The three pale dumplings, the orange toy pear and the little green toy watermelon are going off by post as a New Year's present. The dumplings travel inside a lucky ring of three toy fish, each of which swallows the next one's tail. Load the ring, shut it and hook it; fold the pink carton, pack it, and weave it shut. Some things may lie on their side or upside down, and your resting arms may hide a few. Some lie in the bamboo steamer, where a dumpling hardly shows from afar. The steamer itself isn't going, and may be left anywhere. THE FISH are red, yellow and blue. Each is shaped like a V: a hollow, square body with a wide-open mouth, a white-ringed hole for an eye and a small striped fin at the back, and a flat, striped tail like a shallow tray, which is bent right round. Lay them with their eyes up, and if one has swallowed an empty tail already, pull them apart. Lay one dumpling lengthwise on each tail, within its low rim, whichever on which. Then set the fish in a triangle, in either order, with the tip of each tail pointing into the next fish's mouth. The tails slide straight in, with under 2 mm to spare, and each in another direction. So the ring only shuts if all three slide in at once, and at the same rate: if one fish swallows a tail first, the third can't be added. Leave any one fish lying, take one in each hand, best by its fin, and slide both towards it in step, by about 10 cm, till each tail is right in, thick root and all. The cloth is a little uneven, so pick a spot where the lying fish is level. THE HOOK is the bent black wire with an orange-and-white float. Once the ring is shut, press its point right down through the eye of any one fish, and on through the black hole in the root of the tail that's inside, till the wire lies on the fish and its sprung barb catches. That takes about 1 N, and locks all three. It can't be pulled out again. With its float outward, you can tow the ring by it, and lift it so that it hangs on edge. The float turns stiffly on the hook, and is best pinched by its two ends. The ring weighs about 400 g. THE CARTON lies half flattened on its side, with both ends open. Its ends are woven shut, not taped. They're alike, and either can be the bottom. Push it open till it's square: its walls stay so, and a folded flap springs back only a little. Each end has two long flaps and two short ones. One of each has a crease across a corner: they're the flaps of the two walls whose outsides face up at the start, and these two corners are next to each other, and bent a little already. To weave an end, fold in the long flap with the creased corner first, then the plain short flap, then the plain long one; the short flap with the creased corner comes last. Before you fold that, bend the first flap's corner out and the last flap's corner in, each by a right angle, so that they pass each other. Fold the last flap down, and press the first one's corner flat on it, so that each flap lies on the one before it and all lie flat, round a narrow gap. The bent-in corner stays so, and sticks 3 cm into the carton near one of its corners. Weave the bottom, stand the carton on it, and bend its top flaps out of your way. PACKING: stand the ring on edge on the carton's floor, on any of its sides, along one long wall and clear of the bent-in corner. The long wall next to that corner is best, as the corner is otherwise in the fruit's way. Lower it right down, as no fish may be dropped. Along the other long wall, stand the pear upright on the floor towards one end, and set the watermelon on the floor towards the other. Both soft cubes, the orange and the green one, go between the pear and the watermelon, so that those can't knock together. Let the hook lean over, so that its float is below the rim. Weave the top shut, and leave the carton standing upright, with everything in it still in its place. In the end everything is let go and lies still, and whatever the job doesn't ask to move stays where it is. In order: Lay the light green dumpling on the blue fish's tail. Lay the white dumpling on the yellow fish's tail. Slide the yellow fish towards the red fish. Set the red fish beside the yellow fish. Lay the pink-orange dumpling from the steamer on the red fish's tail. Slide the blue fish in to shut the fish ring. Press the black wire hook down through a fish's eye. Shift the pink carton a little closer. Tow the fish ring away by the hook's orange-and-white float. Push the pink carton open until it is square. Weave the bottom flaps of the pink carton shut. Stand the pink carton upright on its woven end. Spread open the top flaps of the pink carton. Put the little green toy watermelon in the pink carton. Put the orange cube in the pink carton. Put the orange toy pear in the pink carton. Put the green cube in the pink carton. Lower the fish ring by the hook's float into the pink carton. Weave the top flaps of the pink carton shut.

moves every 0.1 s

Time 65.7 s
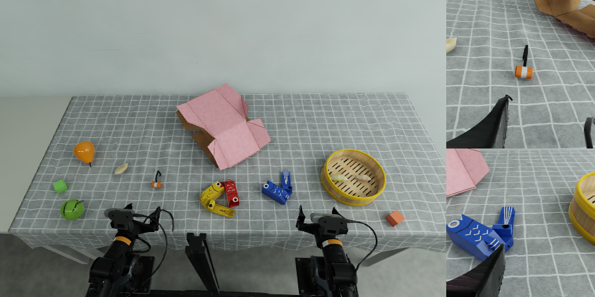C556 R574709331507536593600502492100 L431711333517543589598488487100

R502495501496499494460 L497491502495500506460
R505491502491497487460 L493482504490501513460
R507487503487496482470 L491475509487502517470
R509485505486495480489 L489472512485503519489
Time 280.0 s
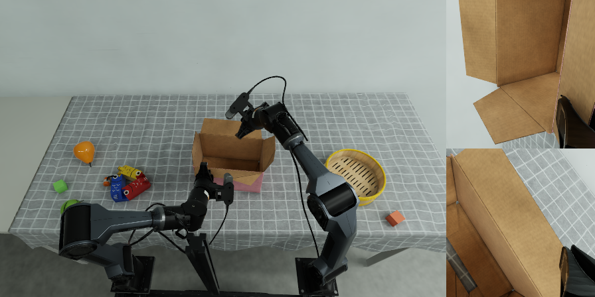C556 R517677399475574563566466567000 L485694357505553585496585448003

R501497497 L501490500501500497498
R501497497 L501491500500500497498
R501498497 L501491500500500497498
R501498497 L501490500501500497498
R501498497 L501490500501500497498
R501498497 L501490500501500497498
R501498497 L502490500501500497498
R501499498 L501490500500500497498
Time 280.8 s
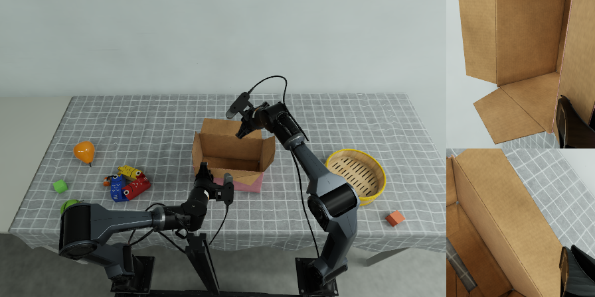C556 R517677398475574563566466567000 L485694357505553585496585448003

L501490500501500497498
L501491500501500497498
L501490500501500497498
R515498500500504501500 L501490500501500497532
R529495500500509502500 L501490500501500497532
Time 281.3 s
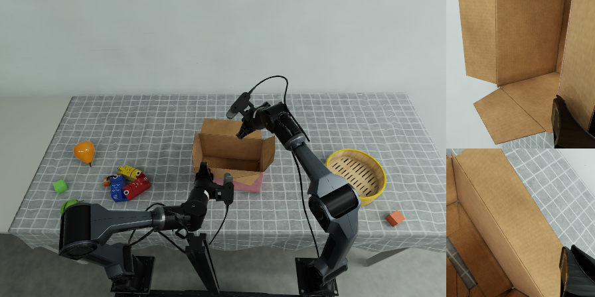C556 R519676398476574563567466566000 L485694357505553585496585447020

R541493501499513503500 L501490500501500497522
R535494503500511503500 L501491500501500497500
R537496502500511502500 L498484489500499496500
R540499500499512502500 L494479479499498496500
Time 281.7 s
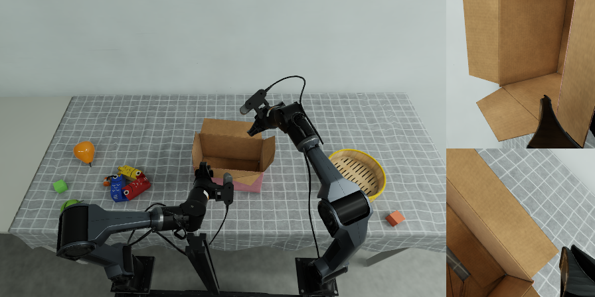C556 R530673397481573565576470557000 L485692355507552585497585448033

R545498499499514502500 L490475471498497496500
R537498500500511502500 L489480476498497497500
R537499498500511501500 L481487489497494495500
R540501497500512501500 L473492501495492493500
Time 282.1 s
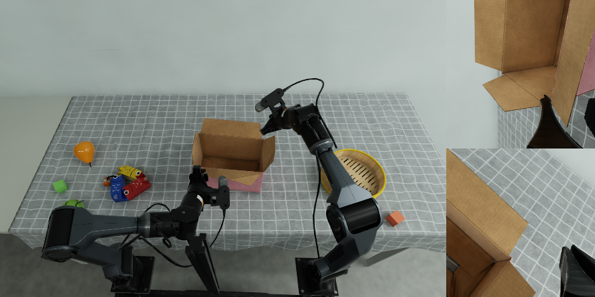C556 R542672395487573567584472547000 L481686349506554584503584446033

R546501496500514502500 L466494506494489491500
R537501497500511502500 L472497506495491493500
R537501496501511502540 L472500505495492493500
R539502494501512502540 L470502505495491493500
